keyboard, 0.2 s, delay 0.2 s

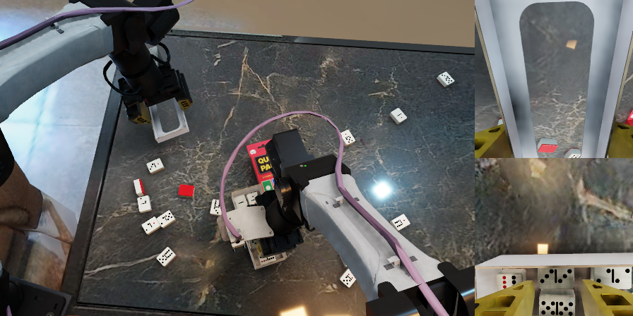R 39 694 128, -36 92 -15, -31 3 95, 34. L -138 647 358, 19 98 -10, 94 -15 31, 62. Camera 729, 0 93 37, 100 0 0

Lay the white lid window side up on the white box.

R> r33 w10 i1 e8 j8 L> d17 r20 s27 i4 e11 l13 x2
